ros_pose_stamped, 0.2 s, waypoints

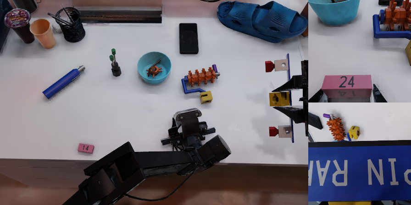R 353 -275 231, 36 53 -77, -87 -10 -48, 34. L 384 -51 13, 89 27 -38, 28 -96 -2, 46. Camera 17 -3 843, 46 5 -89, 5 -100 -3
right_pose: {position: {x: 0.3527, y: -0.2749, z: 0.2307}, orientation: {x: -0.742, y: 0.577, z: 0.021, w: 0.341}}
right_gripper: {position: 0.0340}
left_pose: {position: {x: 0.3845, y: -0.0514, z: 0.0130}, orientation: {x: -0.822, y: -0.113, z: -0.551, w: 0.087}}
left_gripper: {position: 0.0458}

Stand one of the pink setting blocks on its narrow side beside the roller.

right_pose: {position: {x: 0.3519, y: -0.2750, z: 0.2312}, orientation: {x: -0.740, y: 0.579, z: 0.021, w: 0.342}}
right_gripper: {position: 0.0232}
left_pose: {position: {x: 0.3853, y: -0.0526, z: 0.0117}, orientation: {x: -0.816, y: -0.120, z: -0.559, w: 0.084}}
left_gripper: {position: 0.0358}
